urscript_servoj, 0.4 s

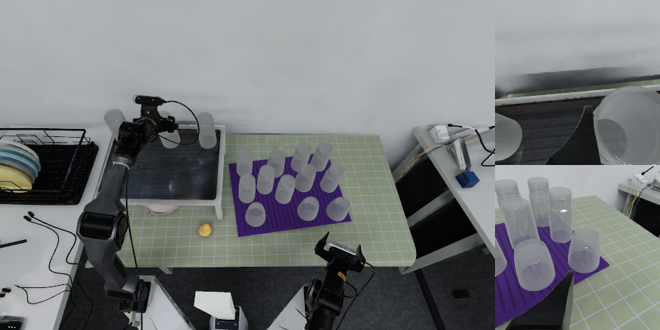R joints -23 -1 1 -5 24 3, 157 -375 168, 85 -38 -35, -40 -92 3, 100. L joints -6 103 -100 0 41 -3, 522 242 319, 75 -8 -66, -11 -99 -1, 60. Camera -114 -50 1084, 52 -1 -86, 2 -100 2
servoj([-0.4060, -0.0261, 0.0195, -0.0830, 0.4222, 0.0484]) # right
rq_move(0) # right
servoj([-0.1093, 1.7899, -1.7539, 0.0071, 0.7236, -0.0605]) # left
rq_move(101) # left

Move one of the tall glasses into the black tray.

servoj([-0.1085, 1.8573, -1.7808, 0.0078, 0.6828, -0.0647]) # left
rq_move(160) # left
